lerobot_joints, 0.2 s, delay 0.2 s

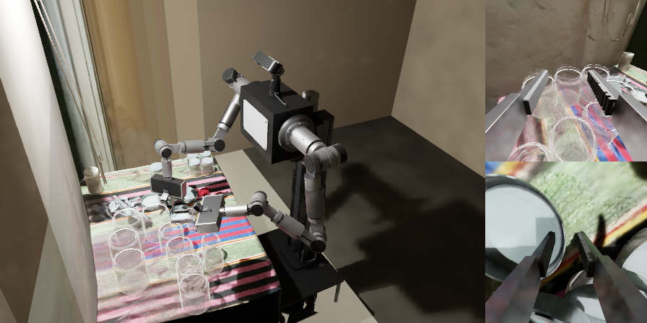R joints 137 -112 -78 -58 -21 99 -42, 539 -145 19, 6 7 -100, 71 -71 0, 25. L joints -87 -78 124 -133 1 46 -9, 598 192 274, 83 -52 -21, -53 -85 1, 45. Torso joints 652. Base. Head 0 52. Camera 899 1369 1335, -36 -74 -56, -90 44 0
{"right_j1.pos": 136.9, "right_j2.pos": -112.2, "right_j3.pos": -78.1, "right_j4.pos": -57.7, "right_j5.pos": -20.7, "right_j6.pos": 99.0, "right_j7.pos": -41.9, "right_grip.pos": 28, "left_j1.pos": -86.7, "left_j2.pos": -78.5, "left_j3.pos": 123.7, "left_j4.pos": -133.1, "left_j5.pos": 1.2, "left_j6.pos": 46.0, "left_j7.pos": -9.2, "left_grip.pos": 49, "t1.pos": 652.3, "forward.pos": 0.0, "left.pos": 0.0, "turn_left.pos": 0.0, "pan.pos": 0.0, "tilt.pos": 52.0}

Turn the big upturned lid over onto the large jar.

{"right_j1.pos": 136.8, "right_j2.pos": -112.1, "right_j3.pos": -78.1, "right_j4.pos": -57.2, "right_j5.pos": -20.4, "right_j6.pos": 98.5, "right_j7.pos": -41.7, "right_grip.pos": 20, "left_j1.pos": -86.7, "left_j2.pos": -78.5, "left_j3.pos": 123.7, "left_j4.pos": -133.1, "left_j5.pos": 1.2, "left_j6.pos": 46.0, "left_j7.pos": -9.2, "left_grip.pos": 47, "t1.pos": 652.3, "forward.pos": 0.0, "left.pos": 0.0, "turn_left.pos": 0.0, "pan.pos": 0.0, "tilt.pos": 51.9}
